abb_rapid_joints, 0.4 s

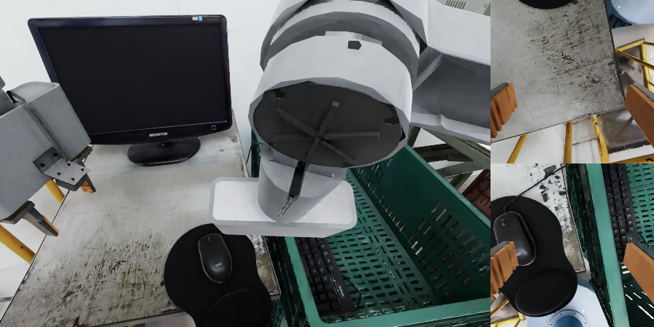R joints -114 -104 59 -84 93 74, 502 -37 171, 43 -2 -90, -4 -100 0, 67. L joints -69 69 -73 -118 110 42, 501 250 220, 1 0 -100, -99 17 -1, 68. Base. Camera 296 -1 481, 75 1 -67, 0 -100 -1
T_ROB_R: MoveAbsJ [-114.1,-103.6,58.6,-84.4,92.9,74.2], vmax, fine, tool0;
T_ROB_R: g_MoveTo 67.2;
T_ROB_L: MoveAbsJ [-68.9,69.4,-73.2,-118.2,109.8,42.1], vmax, fine, tool0;
T_ROB_L: g_MoveTo 67.5;
Set_base [0.0,0.0,0.0];

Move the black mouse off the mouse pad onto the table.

T_ROB_R: g_MoveTo 67.9;
Set_base [-8.4,-0.3,2.3];
